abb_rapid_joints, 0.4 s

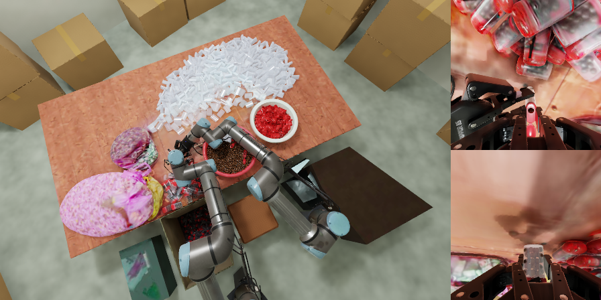R joints 94 -11 22 -110 -35 -81, 899 102 33, 3 82 -57, -100 3 -1, 37. L joints 67 -35 55 -130 -80 -25, 897 111 68, 38 2 -93, -6 100 0, 17. Camera 419 96 1349, 22 -19 -96, -66 -75 0
T_ROB_R: MoveAbsJ [93.8,-11.3,22.4,-109.6,-35.3,-80.8], vmax, fine, tool0;
T_ROB_R: g_MoveTo 36.6;
T_ROB_L: MoveAbsJ [66.8,-35.4,55.1,-130.0,-80.3,-24.9], vmax, fine, tool0;
T_ROB_L: g_MoveTo 17.0;

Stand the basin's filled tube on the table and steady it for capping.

T_ROB_R: MoveAbsJ [93.7,-11.3,22.4,-109.5,-35.3,-80.8], vmax, fine, tool0;
T_ROB_R: g_MoveTo 11.5;
T_ROB_L: MoveAbsJ [67.6,-32.0,46.5,-119.4,-83.3,-24.4], vmax, fine, tool0;
T_ROB_L: g_MoveTo 0.0;
